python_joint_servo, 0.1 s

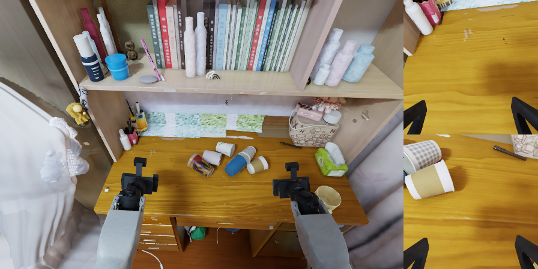R joints 6 -9 -1 97 -1 -39 -1, 593 -299 134, 78 -10 -61, -1 -99 15, 89. L joints -5 9 1 -98 1 41 0, 601 298 153, 79 9 -61, 0 -99 -14, 89. Torso joints -170. Base. Camera 155 60 872, 69 -1 -72, 0 -100 0
right.servo_j([0.110, -0.151, -0.011, 1.691, -0.011, -0.683, -0.019])
right.gripper.move(0.089)
left.servo_j([-0.091, 0.158, 0.014, -1.714, 0.018, 0.713, -0.004])
left.gripper.move(0.089)
torso.move(-0.170)
base.move(0.000, 0.000, 0.000)

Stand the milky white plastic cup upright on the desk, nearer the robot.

base.move(0.010, -0.002, 0.000)
